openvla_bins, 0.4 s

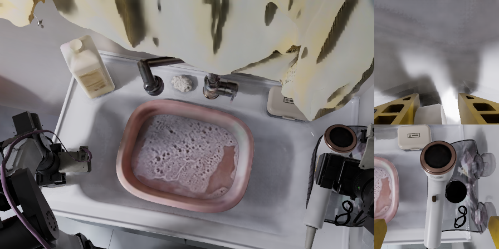R 315 87 764, 11 -16 98, 97 21 -7, 94. L -342 127 1087, 0 33 94, 16 93 -33, 35. Camera 1085, 0 -31 -95

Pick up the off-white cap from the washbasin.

128 128 128 128 128 128 255 128 128 128 128 127 129 0
